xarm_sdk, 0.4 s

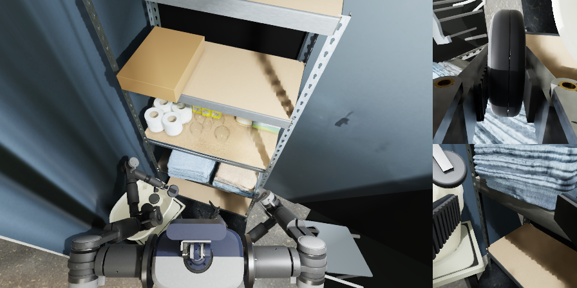R 371 4 -292, 83 53 -18, 54 -84 -3, 73. L 461 204 -303, -12 -71 -70, 38 61 -69, 20. Camera -103 -34 1136, 54 -2 -84, 0 -100 3
right.set_servo_cartesian([370.5, 3.6, -292.0, -168.9, -79.7, 21.5])
right.set_gripper_position(829)
left.set_servo_cartesian([461.0, 204.3, -303.3, -135.2, 11.2, 159.2])
left.set_gripper_position(227)

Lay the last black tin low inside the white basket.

right.set_servo_cartesian([368.8, 3.5, -292.3, -168.2, -79.5, 21.0])
right.set_gripper_position(846)
left.set_servo_cartesian([447.4, 300.5, -339.5, -160.8, 9.1, 150.8])
left.set_gripper_position(148)
